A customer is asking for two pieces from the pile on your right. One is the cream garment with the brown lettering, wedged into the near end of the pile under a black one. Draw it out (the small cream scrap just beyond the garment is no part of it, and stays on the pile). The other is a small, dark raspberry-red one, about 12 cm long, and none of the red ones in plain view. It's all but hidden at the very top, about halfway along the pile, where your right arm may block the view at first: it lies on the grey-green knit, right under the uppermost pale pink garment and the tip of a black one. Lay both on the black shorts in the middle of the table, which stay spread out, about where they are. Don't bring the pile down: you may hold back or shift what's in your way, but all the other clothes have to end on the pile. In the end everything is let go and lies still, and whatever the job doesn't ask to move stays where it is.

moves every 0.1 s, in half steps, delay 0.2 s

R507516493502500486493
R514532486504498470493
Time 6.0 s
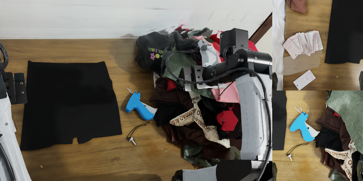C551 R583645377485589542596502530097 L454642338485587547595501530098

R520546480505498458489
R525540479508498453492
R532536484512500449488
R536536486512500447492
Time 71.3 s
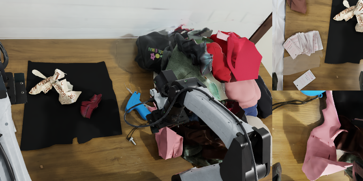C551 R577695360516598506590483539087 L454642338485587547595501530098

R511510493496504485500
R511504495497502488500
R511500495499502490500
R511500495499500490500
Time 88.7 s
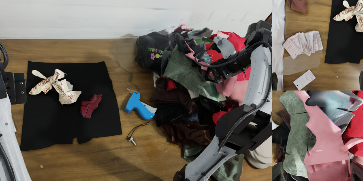C551 R612649397493593536584486553083 L454642338485587547595501530098

R439464491516514516500
R421486485508518519500
R425496487504520519500
R439504489502522516500
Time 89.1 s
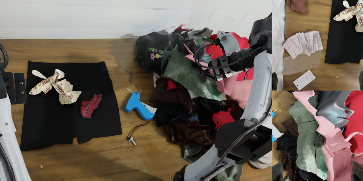C551 R604641393491588546586484548083 L454642338485587547595501530098

R458504497503522512500
R468504500503522510500
R473502505503518508500
R477502505503516506500
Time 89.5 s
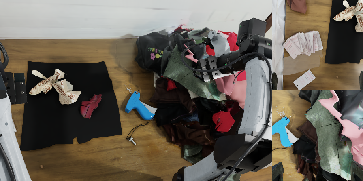C551 R594642389489588547591490540083 L454642338485587547595501530098

R481500508504512504500
R483502508504512504500
R483502508502510504500
R483502508502510504500
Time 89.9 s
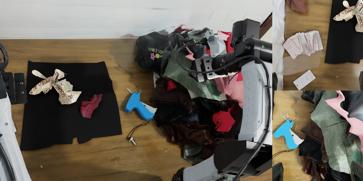C551 R591641388489587548593492536083 L454642338485587547595501530098

R483502508502508502500
R489502509502506502500
R493502509504504502500
R497502512
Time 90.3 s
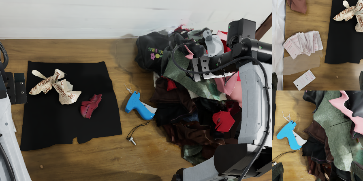C551 R589642387489587548594493534083 L454642338485587547595501530098

R497502512
R498500514
R498500514
R499502512
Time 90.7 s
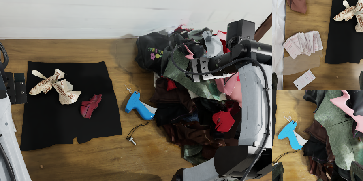C551 R589642387489587548594493533083 L454642338485587547595501530098

R499502510
R497504506
R498504504
R498504504
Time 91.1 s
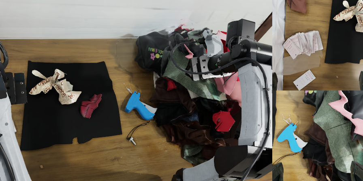C551 R589641388489586550594493532083 L454642338485587547595501530098

hold
hold
hold
hold
hold
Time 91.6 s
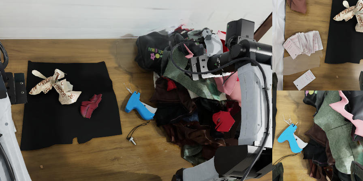C551 R588642388489586549594493532083 L454642338485587547595501530098

hold
hold
hold
hold
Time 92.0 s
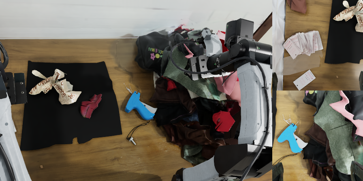C551 R588642389489586549594493532083 L454642338485587547595501530098

hold
hold
hold
hold
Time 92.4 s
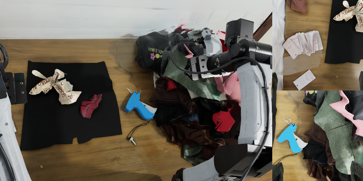C551 R588642389489586549594493532083 L454642338485587547595501530098

hold
hold
hold
hold
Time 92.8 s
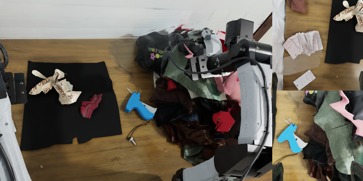C551 R588642389489586549594493532083 L454642338485587547595501530098

hold
hold
hold
hold
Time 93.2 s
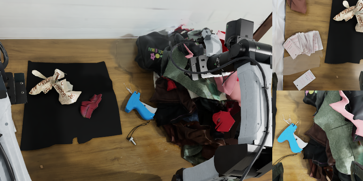C551 R588642389489586549594493532083 L454642338485587547595501530098

done
